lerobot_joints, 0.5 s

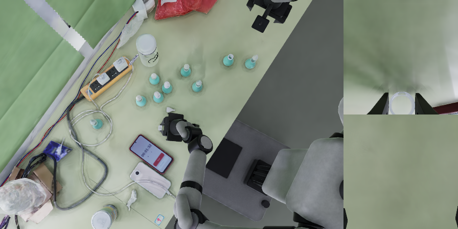R joints -52 98 -68 -106 -3 -3 -56, 293 -464 187, 0 0 -100, 100 -2 0, 89. L joints -50 20 -98 -86 -67 29 -63, 433 41 15, 52 23 -83, -40 92 0, 21. Camera 362 101 1157, 6 -11 -99, -89 -46 0
{"right_j1.pos": -52.1, "right_j2.pos": 98.4, "right_j3.pos": -68.1, "right_j4.pos": -105.6, "right_j5.pos": -2.8, "right_j6.pos": -3.1, "right_j7.pos": -56.3, "right_grip.pos": 99, "left_j1.pos": -50.2, "left_j2.pos": 20.0, "left_j3.pos": -98.0, "left_j4.pos": -86.4, "left_j5.pos": -66.6, "left_j6.pos": 29.1, "left_j7.pos": -63.3, "left_grip.pos": 24}

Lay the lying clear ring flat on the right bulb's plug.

{"right_j1.pos": -52.1, "right_j2.pos": 98.4, "right_j3.pos": -68.1, "right_j4.pos": -105.6, "right_j5.pos": -2.8, "right_j6.pos": -3.1, "right_j7.pos": -56.3, "right_grip.pos": 99, "left_j1.pos": -51.1, "left_j2.pos": 20.5, "left_j3.pos": -97.8, "left_j4.pos": -87.9, "left_j5.pos": -66.2, "left_j6.pos": 29.5, "left_j7.pos": -64.3, "left_grip.pos": 12}
